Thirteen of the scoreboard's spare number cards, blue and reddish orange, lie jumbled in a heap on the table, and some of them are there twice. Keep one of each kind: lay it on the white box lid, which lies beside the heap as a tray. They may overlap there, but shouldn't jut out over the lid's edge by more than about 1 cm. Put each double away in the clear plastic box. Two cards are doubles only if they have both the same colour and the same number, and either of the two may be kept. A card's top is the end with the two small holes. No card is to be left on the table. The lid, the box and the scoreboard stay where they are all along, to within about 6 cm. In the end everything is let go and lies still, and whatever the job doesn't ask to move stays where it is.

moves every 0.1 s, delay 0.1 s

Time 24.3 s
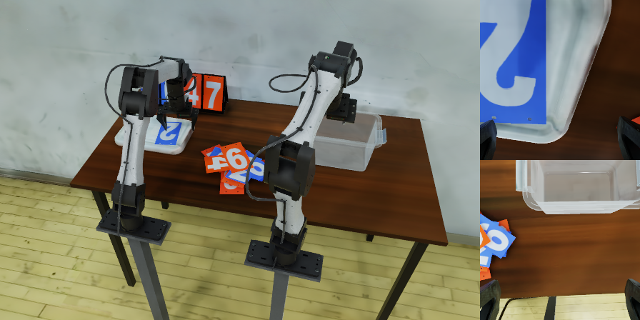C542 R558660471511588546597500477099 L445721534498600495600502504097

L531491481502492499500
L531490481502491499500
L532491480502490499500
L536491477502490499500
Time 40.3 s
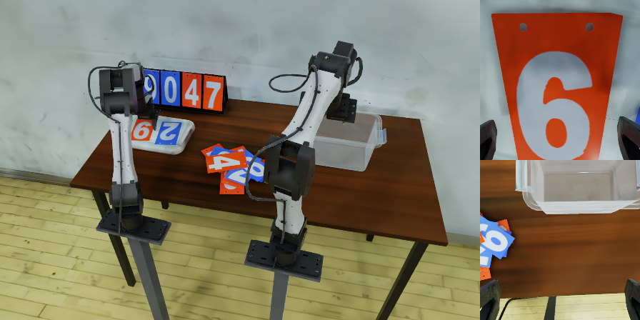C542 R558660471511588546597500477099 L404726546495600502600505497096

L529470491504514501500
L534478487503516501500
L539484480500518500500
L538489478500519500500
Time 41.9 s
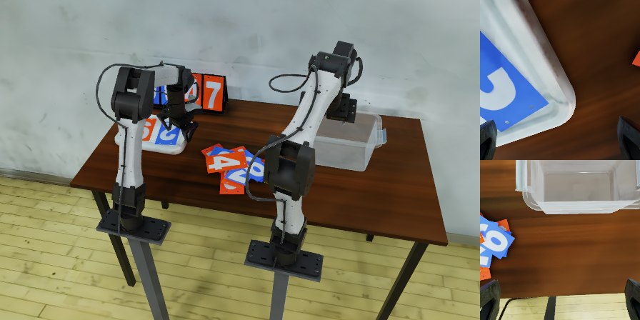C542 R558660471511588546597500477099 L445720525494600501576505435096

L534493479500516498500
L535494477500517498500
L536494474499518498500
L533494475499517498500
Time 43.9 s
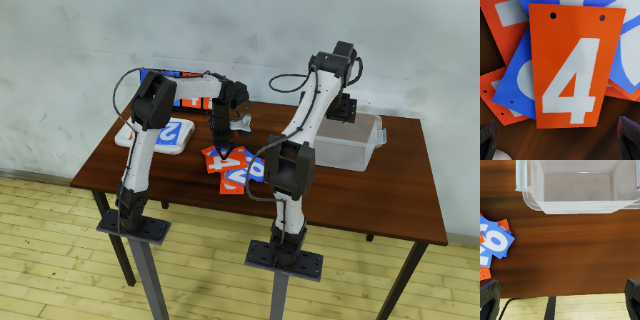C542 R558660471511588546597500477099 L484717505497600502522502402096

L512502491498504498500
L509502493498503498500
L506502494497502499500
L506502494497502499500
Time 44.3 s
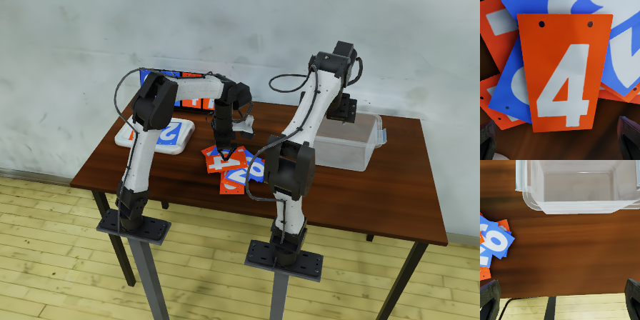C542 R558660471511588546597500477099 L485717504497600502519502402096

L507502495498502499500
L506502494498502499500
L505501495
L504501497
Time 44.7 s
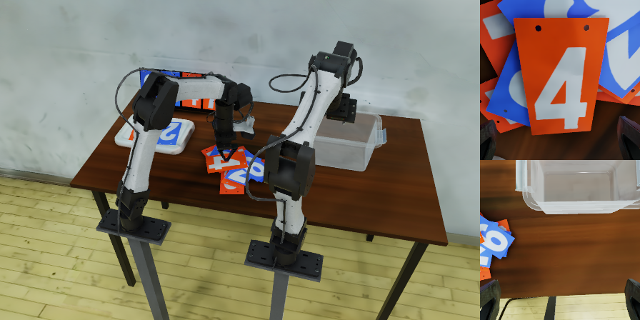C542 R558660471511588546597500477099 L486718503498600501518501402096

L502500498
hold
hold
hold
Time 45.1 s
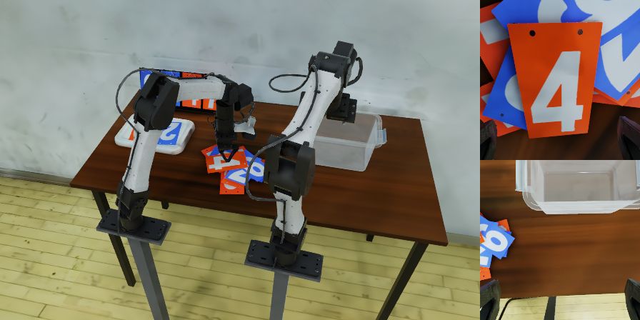C542 R558660471511588546597500477099 L487718502498600500518500402096

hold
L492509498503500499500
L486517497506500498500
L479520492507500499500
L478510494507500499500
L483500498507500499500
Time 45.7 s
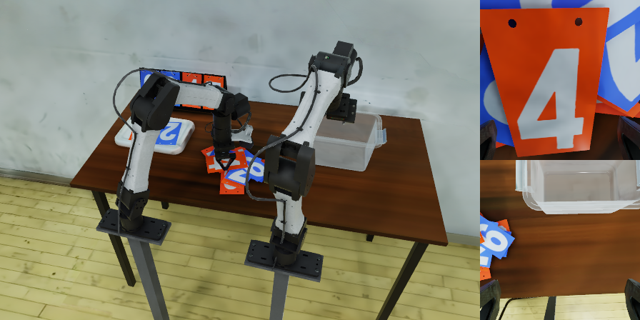C542 R558660471511588546597500477099 L484726500500600503517503401096

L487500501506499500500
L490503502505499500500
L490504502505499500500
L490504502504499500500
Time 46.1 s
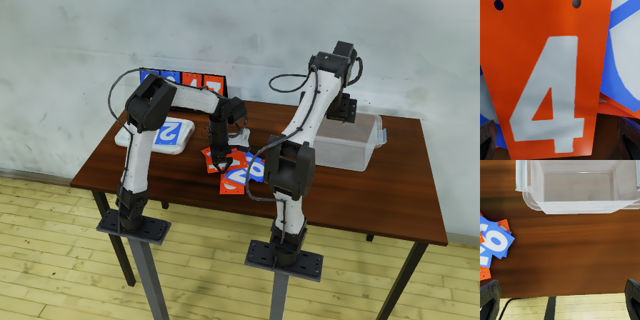C542 R558660471511588546597500477099 L483729500501600506516505402096

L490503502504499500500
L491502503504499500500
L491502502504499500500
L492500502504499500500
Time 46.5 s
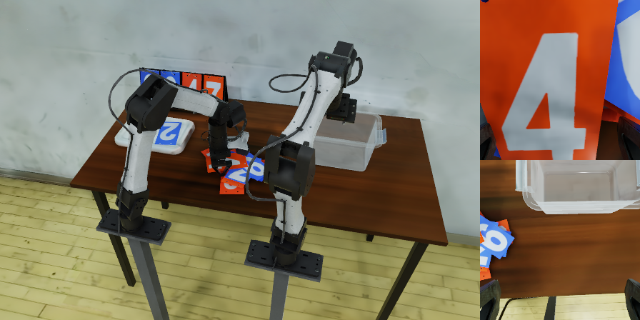C542 R558660471511588546597500477099 L482731500501600507516507402096

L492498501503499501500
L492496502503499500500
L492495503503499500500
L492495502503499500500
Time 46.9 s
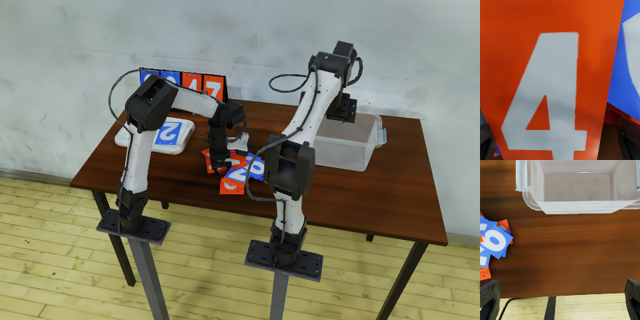C542 R558660471511588546597500477099 L482732500501600507516507401096

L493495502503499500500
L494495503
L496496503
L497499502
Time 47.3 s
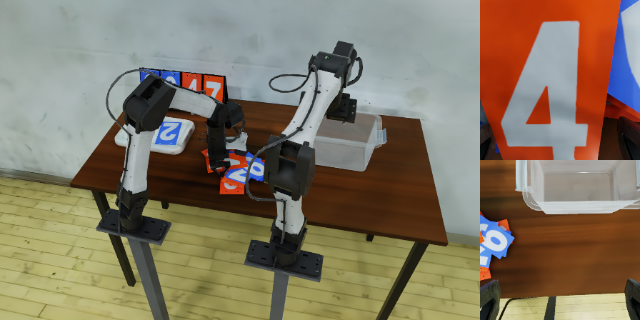C542 R558660471511588546597500477099 L480731500501600509516509402096

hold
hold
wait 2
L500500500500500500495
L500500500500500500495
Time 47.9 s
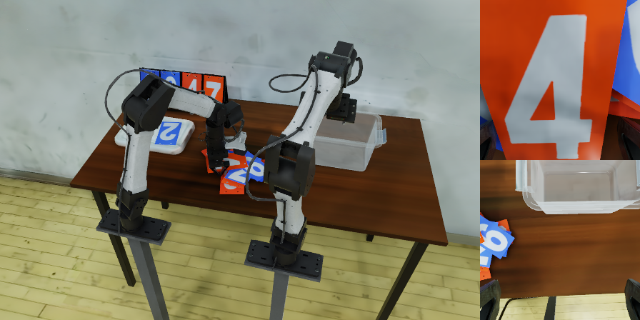C542 R558660471511588546597500477099 L480731500501600510517509402095

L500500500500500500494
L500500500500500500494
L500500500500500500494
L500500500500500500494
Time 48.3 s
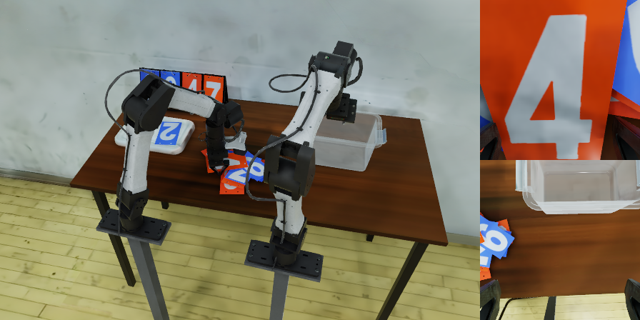C542 R558660471511588546597500477099 L480731500501600510517509402086

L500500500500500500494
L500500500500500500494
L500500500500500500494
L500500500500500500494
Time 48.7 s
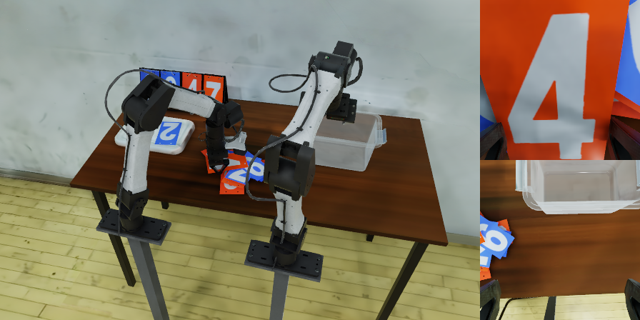C542 R558660471511588546597500477098 L480731500501600510517509402078

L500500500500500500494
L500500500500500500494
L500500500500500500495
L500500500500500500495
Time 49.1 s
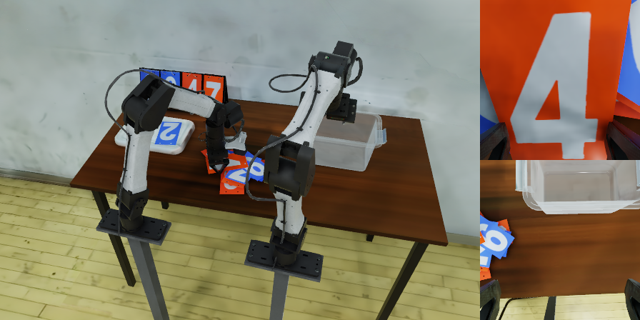C542 R558660471511588546597500477098 L480731500501600510517509402075

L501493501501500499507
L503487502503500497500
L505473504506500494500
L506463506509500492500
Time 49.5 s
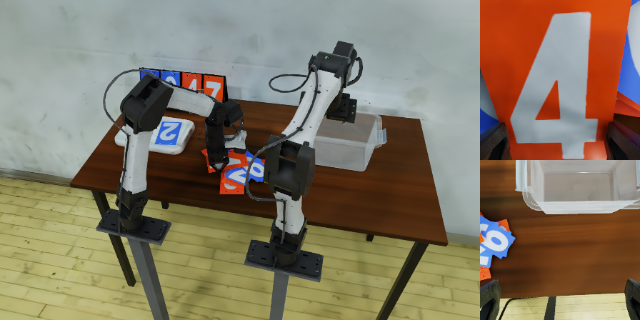C542 R558660471511588546597500477098 L481727501504599513517512402075

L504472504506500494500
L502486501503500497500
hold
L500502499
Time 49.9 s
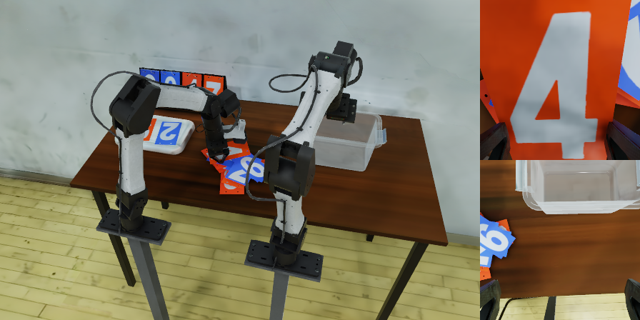C542 R558660471511588546597500477098 L482720502510598519518517403075

L500502499
L500502499
L500502499
L500502499
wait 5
L488502508498493500500
L475502516496487500500
L473502517495486500500
L472501519495484499500
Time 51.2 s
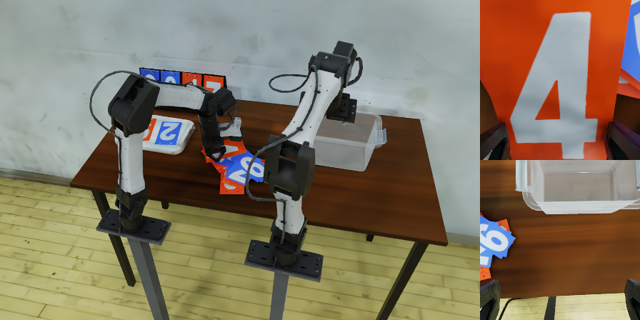C542 R558660471511588546597500477098 L475720506506598518527515405075

L473500520495483498500
L478500519496485498500
L478499522496484498500
L477498524496483497500
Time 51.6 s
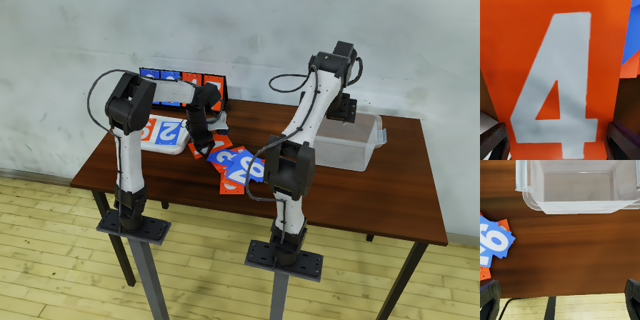C542 R558660471511588546597500477098 L464721511503599514542511410075

L479498522497485497500
L478498523497484498500
L476498524496483498500
L479499523497484498500
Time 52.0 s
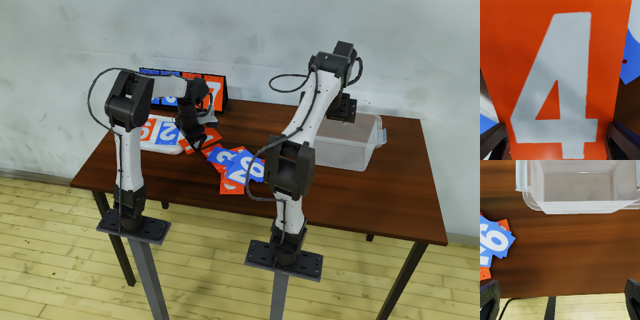C542 R558660471511588546597500477098 L454721517500600510557508418075

L477499524497483498500
L475499524497482498500
L478499523498484498500
L475500524498483499500
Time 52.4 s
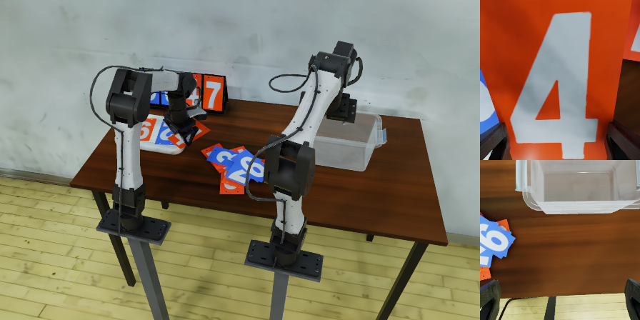C542 R558660471511588546597500477098 L444721524498600507571506430075

L474499525498482500500
L477500524498484500500
L476502523499484500500
L477503522499485500500
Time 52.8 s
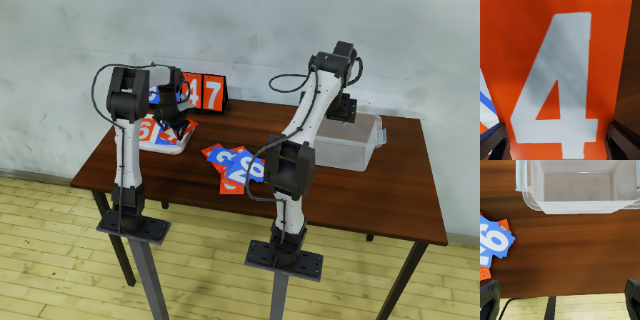C542 R558660471511588546597500477098 L436721530497600503581504442075

L478503520499485501500
L482503517499487501500
L489507513500491501500
L493510511501494500500
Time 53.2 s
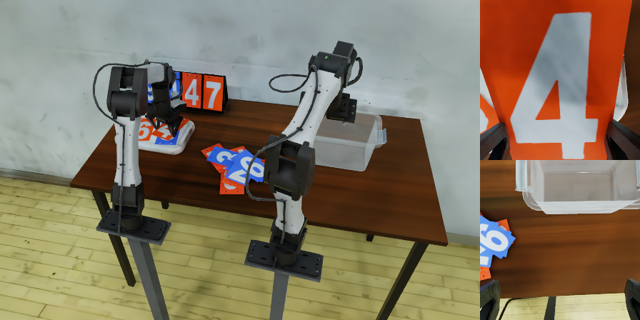C542 R558660471511588546597500477098 L430722534496600500588503452075

L495512508500496500500
L495512507500496500500
L496513506500496501500
L496513505500496501500
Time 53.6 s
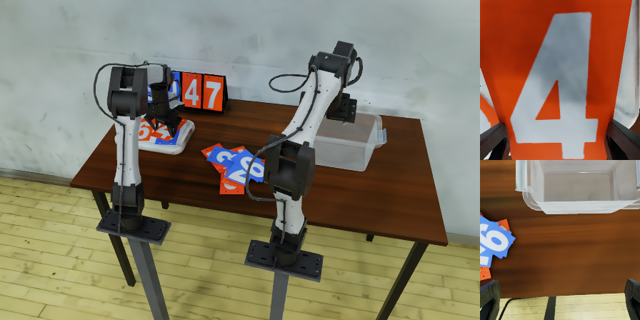C542 R558660471511588546597500477098 L429724535496600501589504454075

L495515503499497501500
L495515501498497500500
L495513500498497500500
L497511500498498500500
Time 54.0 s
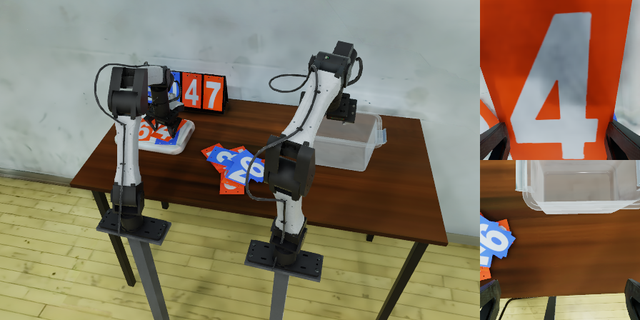C542 R558660471511588546597500477098 L428726536496600501589504455075

L498509500
L498509500
L498508500
L498508500
L499507500
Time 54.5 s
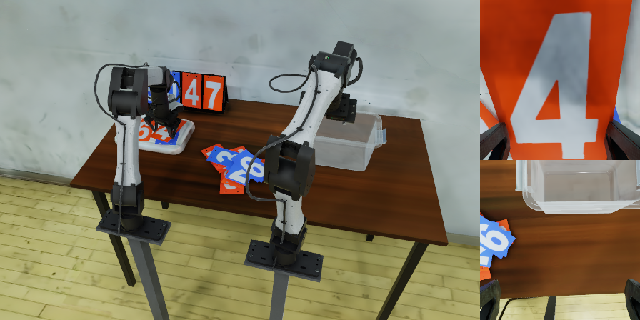C542 R558660471511588546597500477098 L428727536496600500590504456075

L500504500
hold
hold
hold
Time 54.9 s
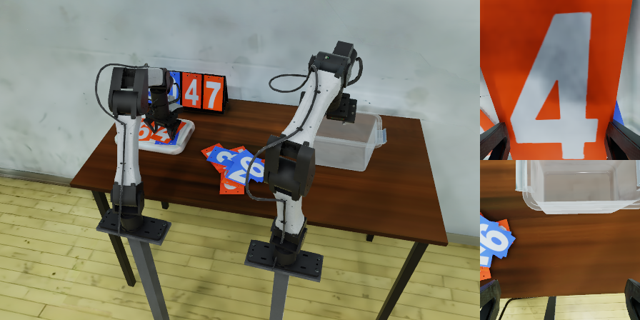C542 R558660471511588546597500477098 L428728536496600500590504456075

L500500500500500500523
L500500500500500500523
L500500500500500500512
hold
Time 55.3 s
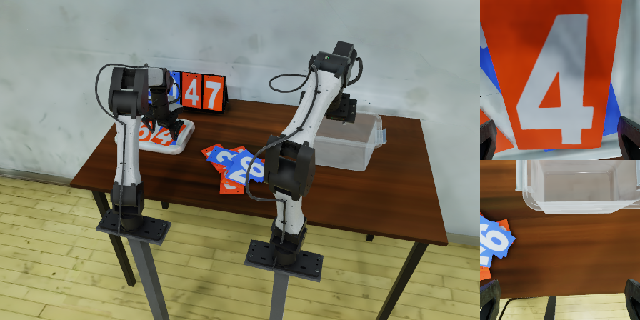C542 R558660471511588546597500477098 L428728536496600500590504457097

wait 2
L504481498500498500500
L508462496500496500500
L522462494502491500500
L535468498507487499500
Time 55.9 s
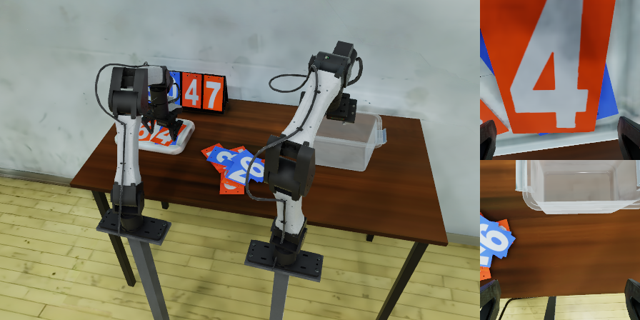C542 R558660471511588546597500477098 L428725533495600495592502461097

L543474491507485499500
L544476486506482499500
L542479483505479499500
L540482482505479499500
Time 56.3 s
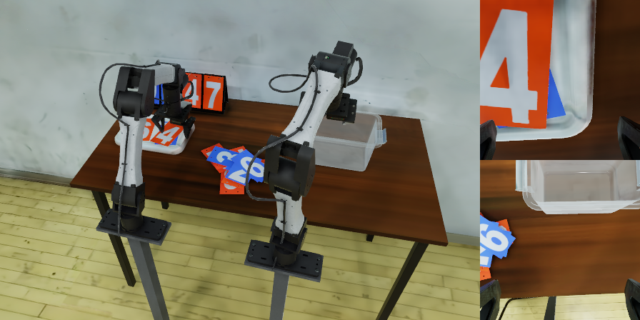C542 R558660471511588546597500477098 L442722530495600497597504474097

L541484480504478498500
L541483480504478498500
L541483481504478498500
L541483481505478498500
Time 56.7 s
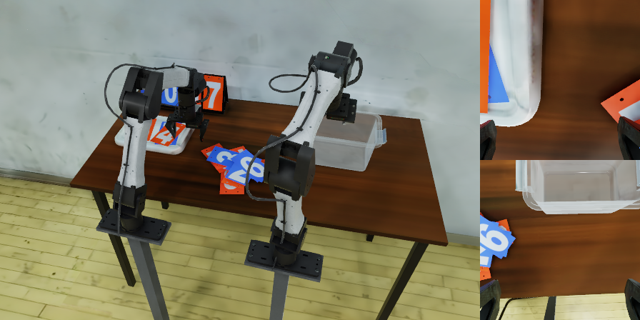C542 R558660471511588546597500477098 L455723523494600496600506493097

L542483481505478497500
L541483481504478497500
L541483481504478497500
L542483482504478497500
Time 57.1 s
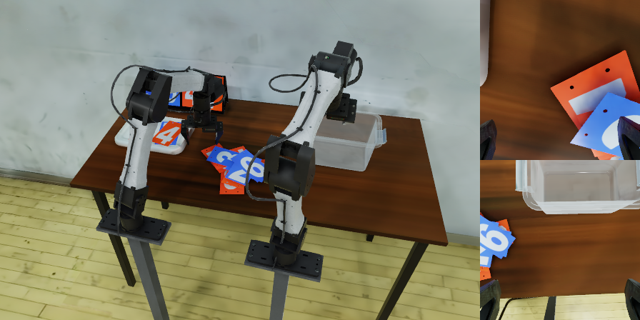C542 R558660471511588546597500477098 L468723517495600496599506512097

L543483484504478497500
L545484485504478496500
L545488485503478497500
L543493483501479498500
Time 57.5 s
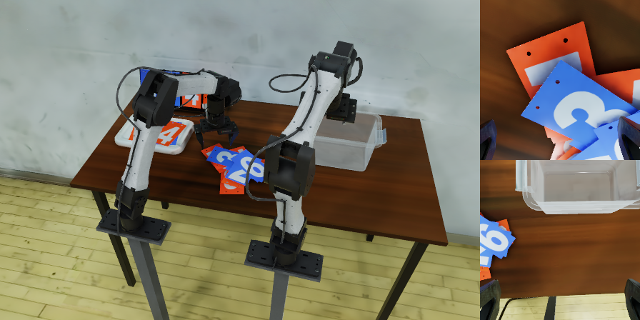C542 R558660471511588546597500477098 L481720511497600499595503531097

L544495482501479498500
L543494483501478498500
L541492484501479498500
L530493489501484498500
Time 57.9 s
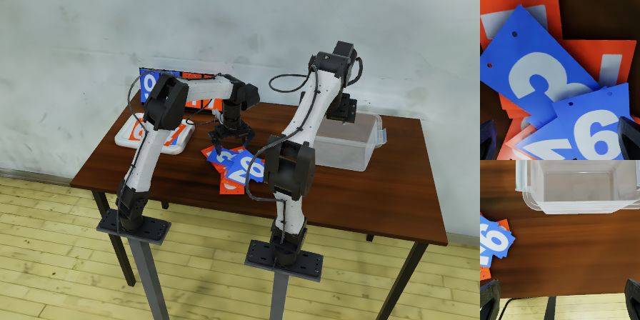C542 R558660471511588546597500477098 L494720505497600498587504549097

L526493490501486498500
L523493491501488498500
L523493491501490498500
L521493491501492499500
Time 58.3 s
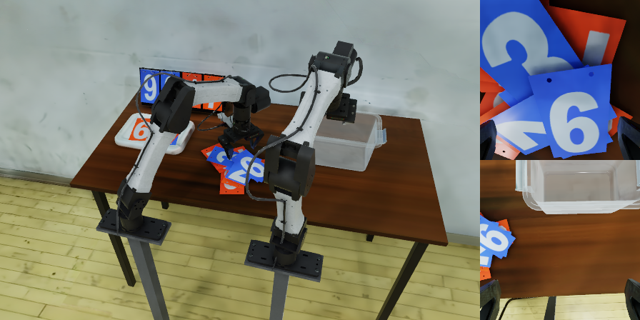C542 R558660471511588546597500477098 L501720502498600498580503559097

L518494492500493499500
L516494494501494499500
L514494494501495499500
L514493494501496499500
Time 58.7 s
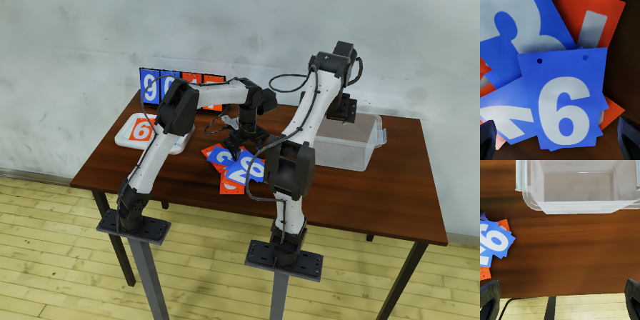C542 R558660471511588546597500477098 L505721501498600498576503565097

L514493494501497499500
L513493495501497499500
L510494496
L507494497
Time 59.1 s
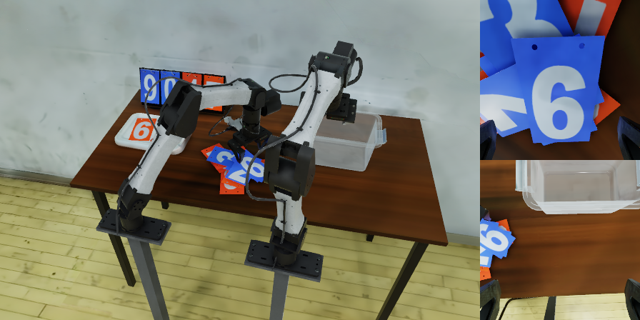C542 R558660471511588546597500477098 L508720500498600498573503568097

L506494498
L506493498
L506494498
L505494497
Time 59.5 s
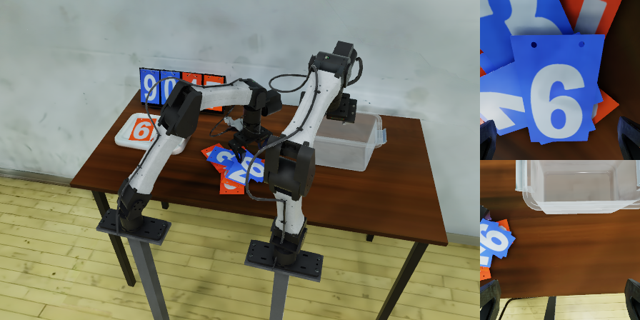C542 R558660471511588546597500477098 L508720500498600498573503569097

L504495498
L502497499
L501497500
hold
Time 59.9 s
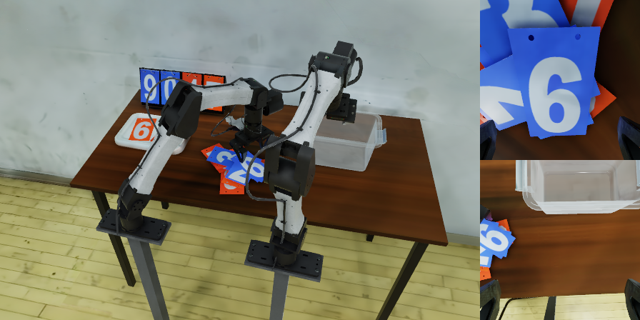C542 R558660471511588546597500477098 L509719499499600499573502568097

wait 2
L504509496501500502500
L506518493503500504500
L507523492504500506500
L503525493504499507500
